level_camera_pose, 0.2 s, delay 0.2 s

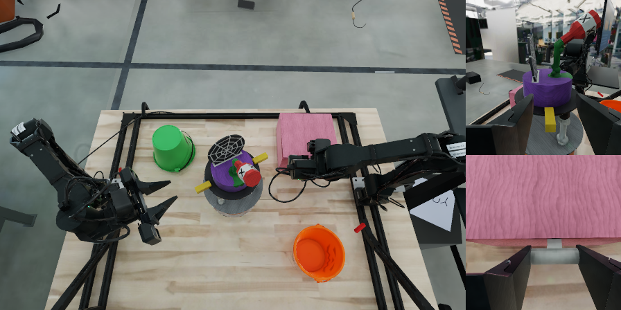R 257 795 353, 2 85 52, 100 0 -4, 40. L -162 575 184, 89 0 46, 46 0 -89, 39. Camera 919, -2 90 44, 100 2 0
R564699338502585552600500496040 L459644296589500546546500411039

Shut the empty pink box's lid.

R564701338502586551600500497000 L459644296589500546546500411040
